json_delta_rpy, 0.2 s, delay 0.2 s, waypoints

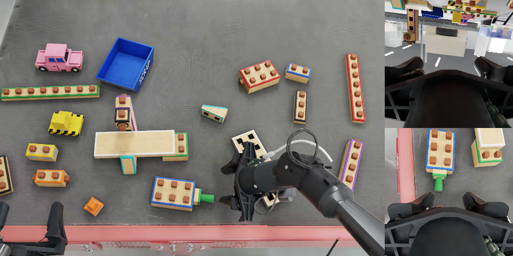R 251 -116 74, 19 45 -87, 98 -12 15, 46. L 188 274 149, 100 -8 -6, 7 99 -12, 86. Camera -6 -4 840, 46 -5 -88, -4 -100 3

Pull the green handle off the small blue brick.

{"right": {"position": {"x": -17.1, "y": 15.1, "z": -10.5}, "rotation": {"roll": 2.0, "pitch": 9.2, "yaw": -2.1}}}
